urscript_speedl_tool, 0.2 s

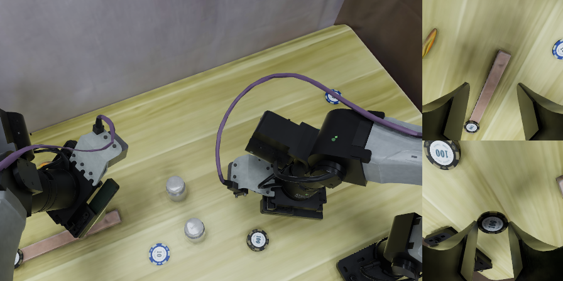R 159 630 177, -13 99 -1, 8 2 100, 39. L -211 596 169, 30 89 34, 72 2 -70, 62. Camera 702, 0 90 43, 100 0 0

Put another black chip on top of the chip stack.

speedl(in_tool([0.082, -0.112, 0.026, -0.01, -0.03, 0.01]), a=5) # right
rq_move(179) # right
speedl(in_tool([-0.128, -0.055, -0.031, 0.03, -0.17, -0.09]), a=5) # left
rq_move(74) # left
